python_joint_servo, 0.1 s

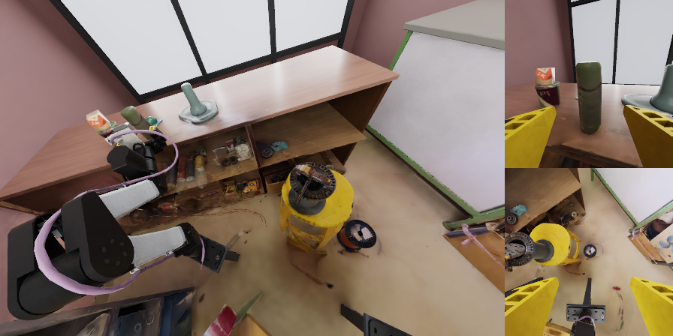R joints -13 78 98 -83 -7 -12, 277 -352 410, 46 2 -89, 2 -100 -1, 94. L joints 48 69 25 56 0 0, 252 594 390, 65 73 20, 75 -66 0, 89. Camera 55 5 661, 48 36 -80, 37 -91 -18
right.servo_j([-0.220, 1.354, 1.708, -1.457, -0.118, -0.207])
right.gripper.move(0.094)
left.servo_j([0.843, 1.213, 0.440, 0.977, 0.001, 0.004])
left.gripper.move(0.089)

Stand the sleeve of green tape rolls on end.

left.servo_j([0.842, 1.203, 0.438, 0.983, -0.001, 0.000])
left.gripper.move(0.090)
